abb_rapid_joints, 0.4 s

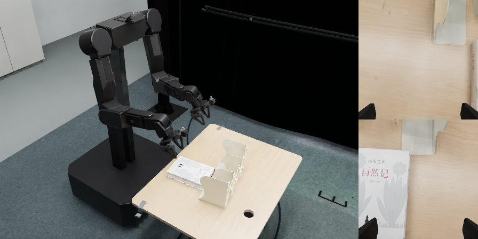R joints -20 9 1 -82 -11 10 71, 632 -235 226, 51 8 -86, 17 -99 1, 72. L joints 19 7 -24 83 -8 35 -75, 598 71 228, 51 10 -85, 17 -98 -1, 73. Torso joints 60. Base. Camera 1351 -1244 1259, -48 67 -56, 82 58 0
T_ROB_R: MoveAbsJ [-20.3,9.3,1.4,-82.0,-10.8,9.7,71.2], vmax, fine, tool0;
T_ROB_R: g_MoveTo 72.5;
T_ROB_L: MoveAbsJ [18.8,7.0,-24.4,82.8,-7.8,34.6,-74.6], vmax, fine, tool0;
T_ROB_L: g_MoveTo 72.6;
Set_torso [60.0];
Set_base [0.0,0.0,0.0];

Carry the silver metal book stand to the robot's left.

T_ROB_R: g_MoveTo 72.6;
T_ROB_L: g_MoveTo 72.7;
Set_base [20.5,-1.5,0.0];
